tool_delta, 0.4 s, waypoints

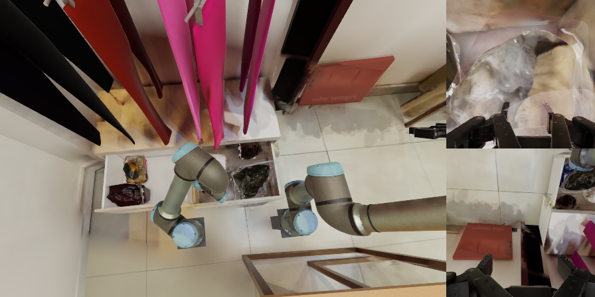R 660 661 294, -4 88 48, -99 2 -14, 88. L -69 1525 312, 0 100 0, -100 0 2, 47. Camera 1764, 0 95 32, 100 0 0

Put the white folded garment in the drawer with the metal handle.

L500500534500500500499
